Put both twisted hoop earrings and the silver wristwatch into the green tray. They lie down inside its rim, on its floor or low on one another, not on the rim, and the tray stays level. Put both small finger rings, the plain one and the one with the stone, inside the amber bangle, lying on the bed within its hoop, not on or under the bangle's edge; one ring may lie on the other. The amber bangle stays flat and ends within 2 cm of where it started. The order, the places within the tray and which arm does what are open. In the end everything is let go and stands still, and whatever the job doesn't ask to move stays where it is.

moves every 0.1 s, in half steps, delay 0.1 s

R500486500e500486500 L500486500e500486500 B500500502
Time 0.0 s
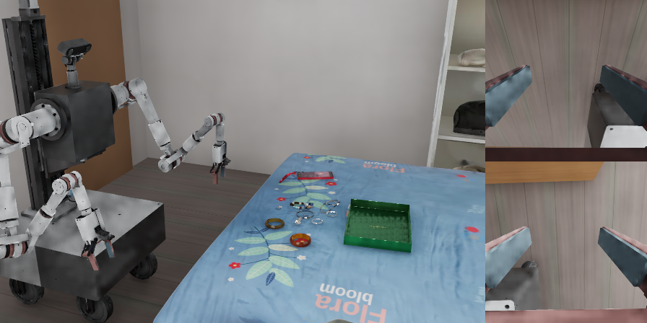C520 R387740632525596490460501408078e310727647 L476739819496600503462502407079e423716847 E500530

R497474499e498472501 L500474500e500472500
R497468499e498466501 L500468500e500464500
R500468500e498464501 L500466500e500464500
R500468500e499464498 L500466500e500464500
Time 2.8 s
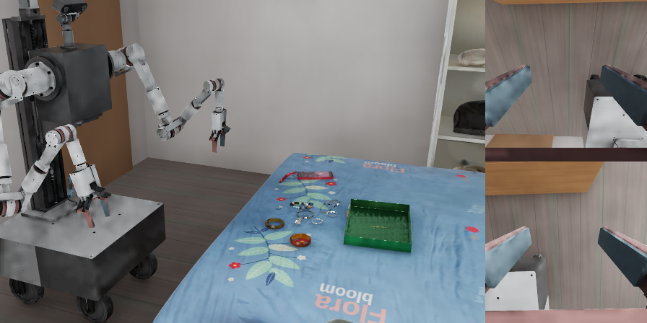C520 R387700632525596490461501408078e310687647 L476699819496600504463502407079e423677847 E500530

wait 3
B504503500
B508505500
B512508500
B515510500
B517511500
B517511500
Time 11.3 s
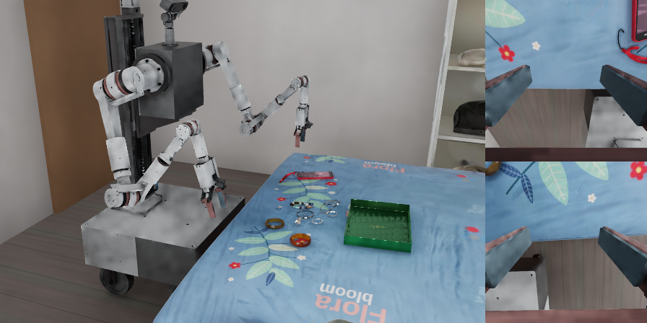C520 R486700651525596490461501408078e408687666 L575699838496600504463502407079e521677865 E500530

B516511500
B516511500
B517511500
B517511500
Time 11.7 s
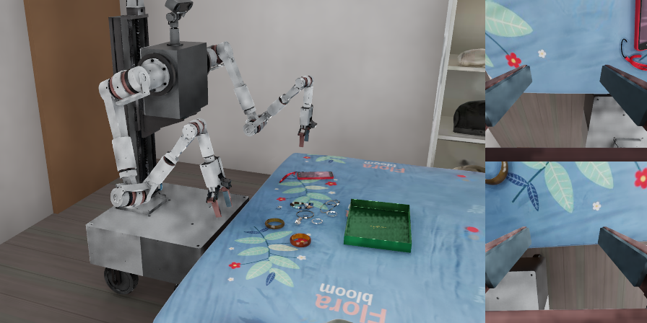C520 R491700652525596490461501408078e413687667 L580699839496600504463502407079e526677866 E500530

B517511500
B517511500
B517511500
B516511500
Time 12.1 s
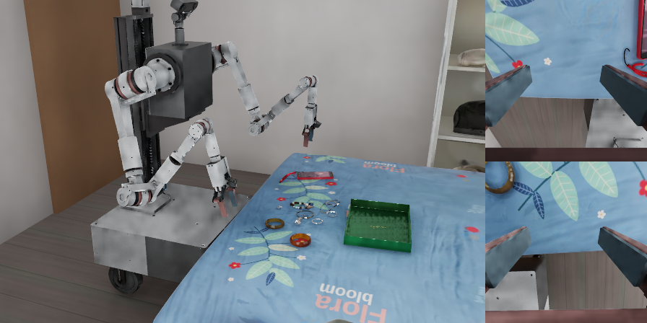C520 R496700653525596490461501408078e418687668 L585699840496600504463502407079e531677867 E500530

B516511500
B516511500
B517511500
B517511500
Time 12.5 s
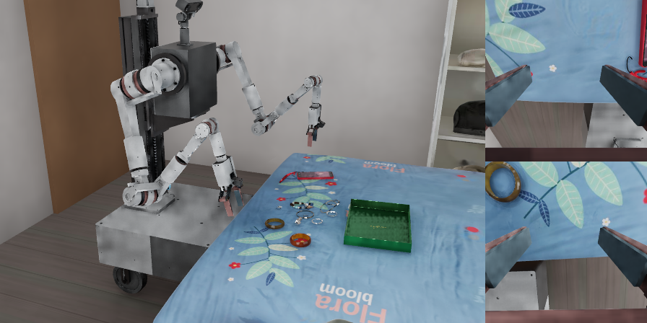C520 R501700654525596490461501408078e423687669 L590699841496600504463502407079e536677868 E500530

B517511500
B517511500
B516511500
B516511500
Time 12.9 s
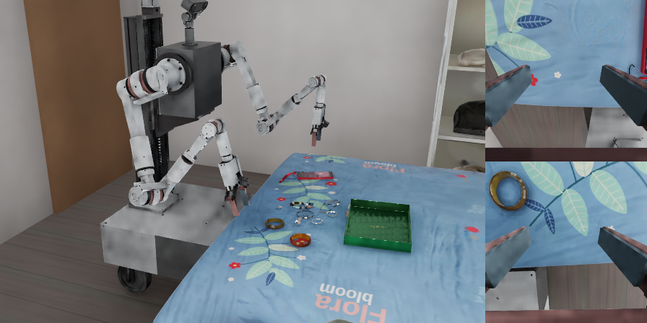C520 R506700655525596490461501408078e428687669 L595699842496600504463502407079e541677869 E500530

B512509500
B508506500
B505504500
hold
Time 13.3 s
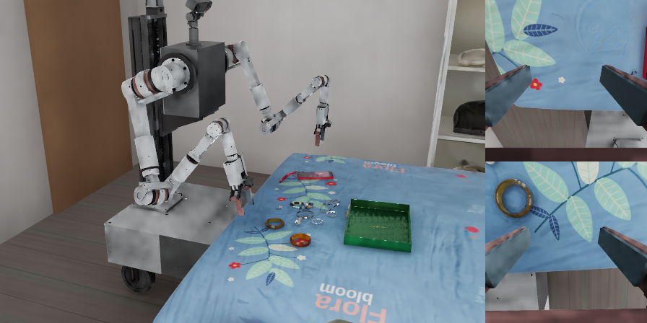C520 R509700656525596490461501408078e432687670 L599699843496600504463502407079e545677870 E500530

hold
hold
hold
E367602
E367602
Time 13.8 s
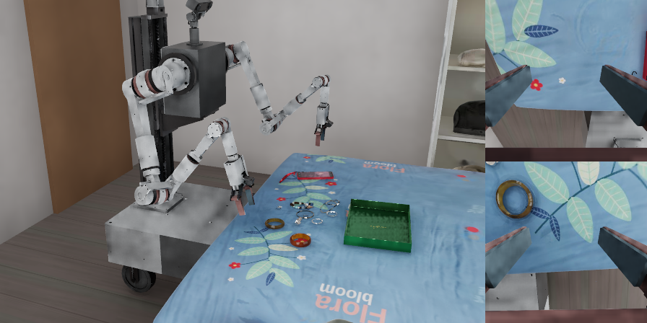C520 R510700656525596490461501408078e432687670 L599699843496600504463502407079e545677870 E497533

E415555
E479512
hold
hold
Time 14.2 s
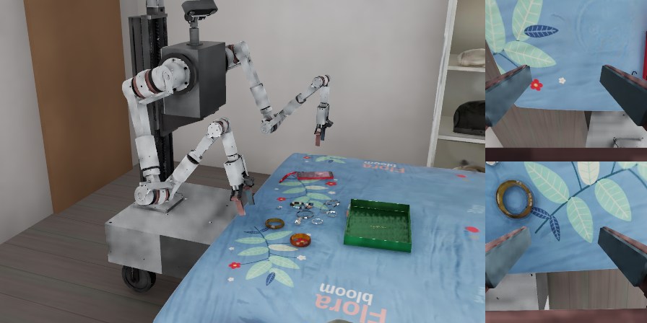C520 R510700656525596490461501408078e433687671 L599699843496600504463502407079e545677870 E474550

R506498511501506501460
R511498521501512501460
R534498555506532503462
R551500587510550507481
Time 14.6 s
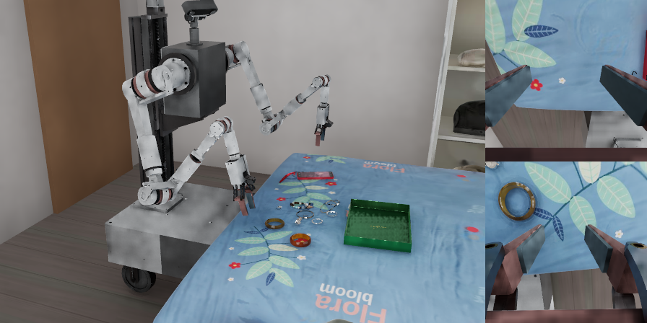C520 R512700659523597489451502413043e437688674 L599699843496600504462502407079e545677870 E474550

R564498606513554506500
R568496612513558506500
R568496615512558508500
R566496615513558509500
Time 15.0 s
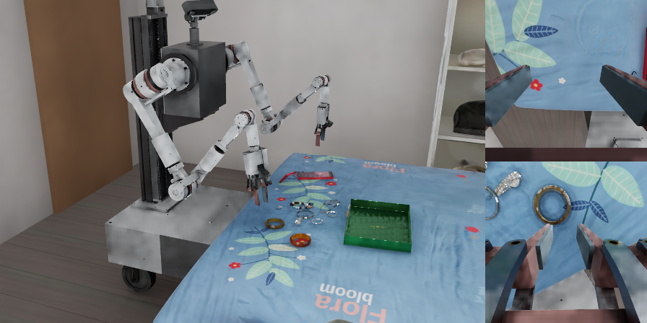C520 R524700680512599490417505444031e457686694 L599699843496600504462502407079e545677870 E474550

R564512614515556508500
R564530611513556506500e539472589
R546546587510544507500e514484556
R532556561507528504500
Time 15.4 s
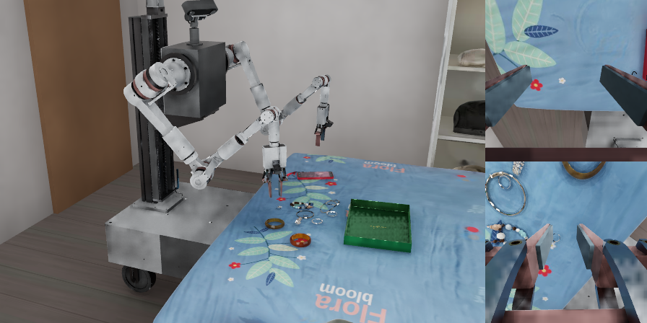C520 R538705703504600496401503485031e469681714 L599699843496600504463502407079e545677870 E474550

R514542532503514503500
R501522511e495506482
R500508503e497506476
R500502494
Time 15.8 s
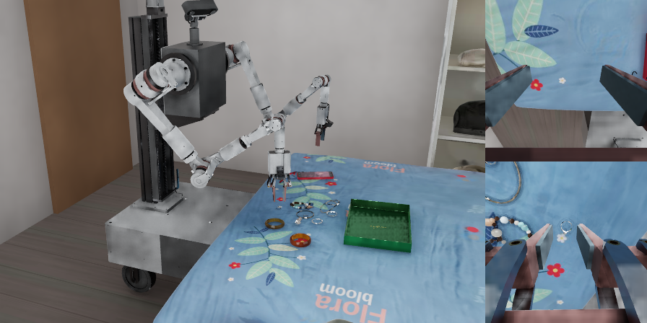C520 R541713709502600498400502495031e468681717 L599699843496600504463502407079e545677870 E474550

hold
hold
R499514501501502501500
R497528503
R497534503
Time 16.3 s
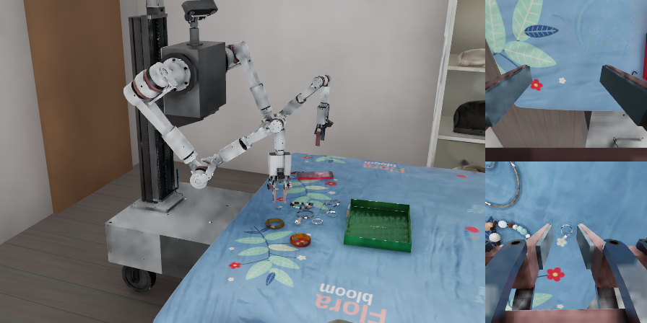C520 R541715708502600498400502495031e467681716 L599699843496600504463502407079e545677870 E474550

R497536503e482512475
R496526502e487512467
R497518494
R500510497500500500481
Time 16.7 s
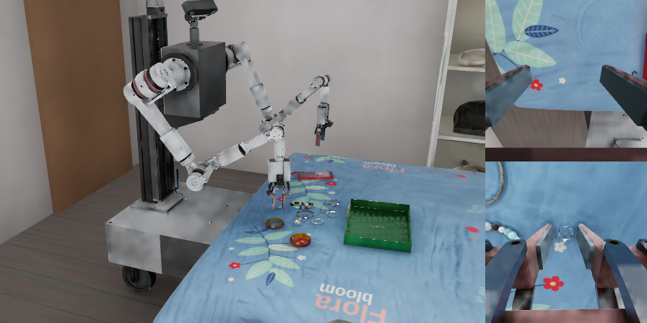C520 R541721709502600498400502496031e464683713 L599699843496600504463502407079e545677870 E474550

R500504500500500500481
R499502501500500500488e498502485
R496508499500500503495e498502485
R498502496500500500495
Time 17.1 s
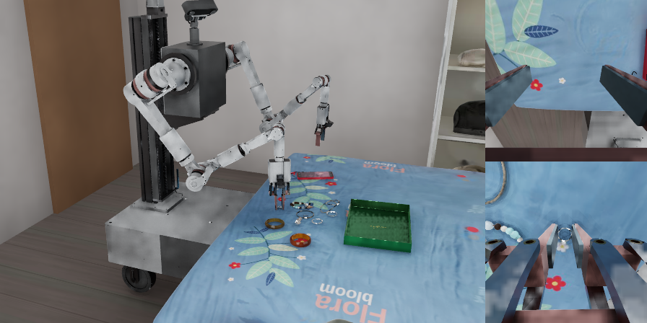C520 R542721709503600499400503496018e464684711 L599699843496600504462502407079e545677870 E474550

R499502501500500500494
R499502499499500501504
hold
hold
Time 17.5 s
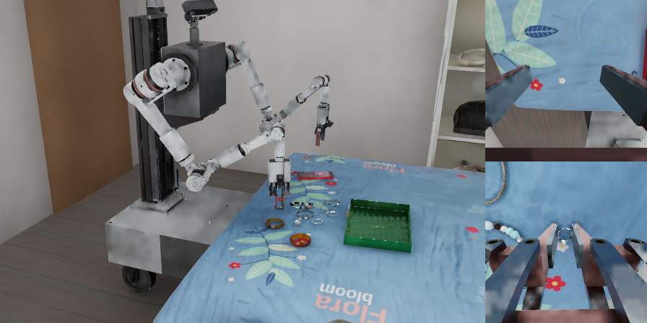C520 R542721709503600499400503496018e464683711 L599699843496600504462502407079e545677870 E474550

hold
R499482499
R498460496
R509442463
R516432431
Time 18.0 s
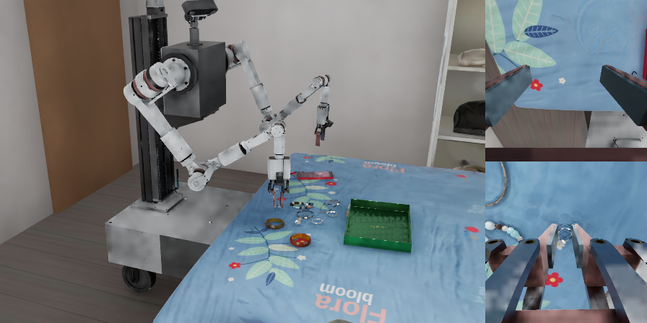C520 R541716708501600499400501496018e467682708 L599699843496600504462502407079e545677870 E474550

R523458400501502499500e535478419
R528486380e525482409
R524498368
R523500373
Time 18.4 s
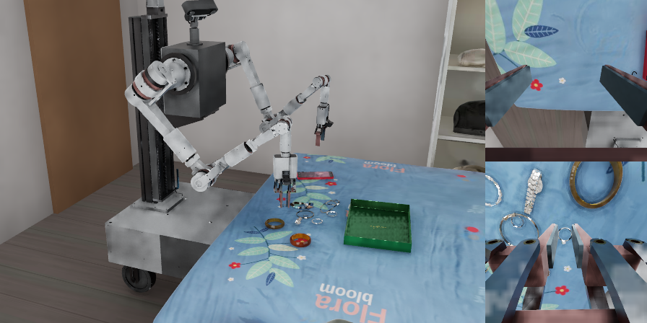C520 R546709686502600499400502496018e474678693 L599699843496600504462502407079e545677870 E474550

R523498373501502501500
R524498374
R525498377
R523498378
